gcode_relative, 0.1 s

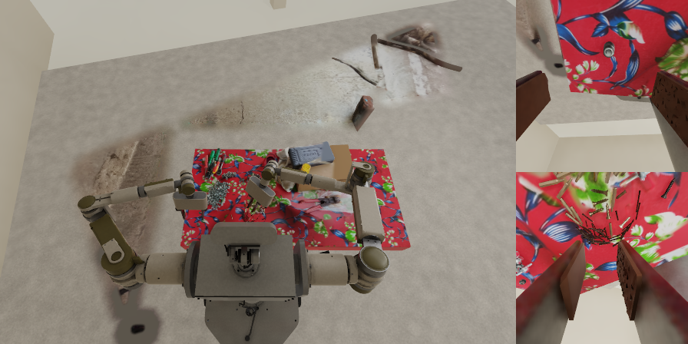R 363 0 82, -35 33 -88, -68 -73 0, 25. L 301 289 121, -27 7 -96, 2 -100 -8, 84. Camera -117 -29 1349, 48 0 -88, 1 -100 1

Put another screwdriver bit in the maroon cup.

T1 G91 G1 X-7.6 Y2.6 Z-7.7 A0.3 B0.4 C0.3 S25.8
